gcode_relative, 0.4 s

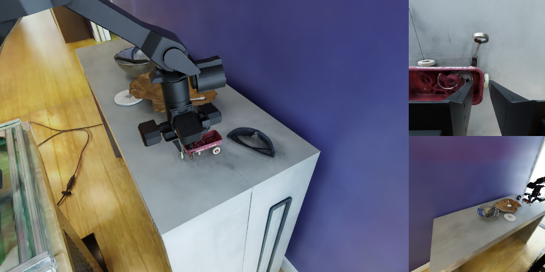R 409 -113 41, 2 0 -100, -99 15 -2, 20. Camera 212 -535 454, 40 66 -64, 83 -55 -4

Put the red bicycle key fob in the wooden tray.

G91 G1 X16.9 Y-1.8 Z18.7 A0.0 B0.4 C0.0 S32.9
